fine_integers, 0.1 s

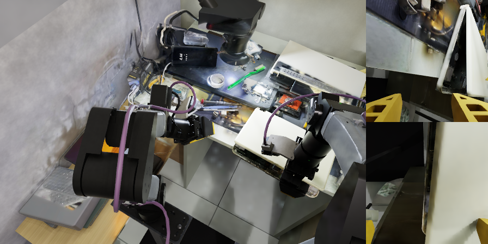R 250 -121 235, -3 -1 -100, 100 0 -3, 93. L 259 135 214, 57 -60 -57, 16 -59 79, 43. Camera -118 2 868, 48 27 -83, 49 -87 0
24975,-12066,23485,-22129,-22107,509,9300,25872,13496,21377,21763,5105,5916,4277

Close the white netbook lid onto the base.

25177,-11635,22455,-22417,-22197,-35,9298,23529,13458,23433,22066,2771,4491,4388
